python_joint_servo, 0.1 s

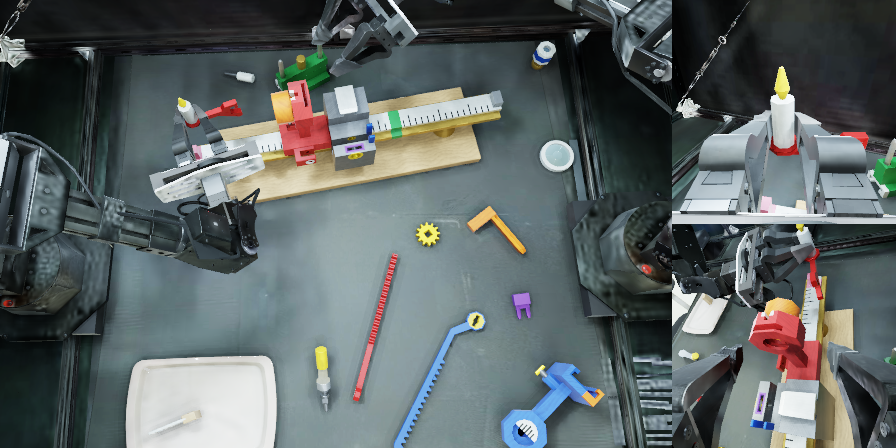R joints -50 24 -9 -111 -74 104, 251 11 236, -46 78 -42, 87 31 -39, 65. L joints -2 19 34 70 100 34, 195 211 181, 94 34 -6, 34 -94 -1, 14. Camera -171 13 885, 27 -1 -96, -3 -100 0
right.servo_j([-0.873, 0.412, -0.161, -1.938, -1.291, 1.822])
right.gripper.move(0.065)
left.servo_j([-0.031, 0.325, 0.597, 1.215, 1.743, 0.600])
left.gripper.move(0.014)

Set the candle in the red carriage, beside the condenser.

left.servo_j([-0.086, 0.385, 0.606, 1.281, 1.725, 0.547])
left.gripper.move(0.000)
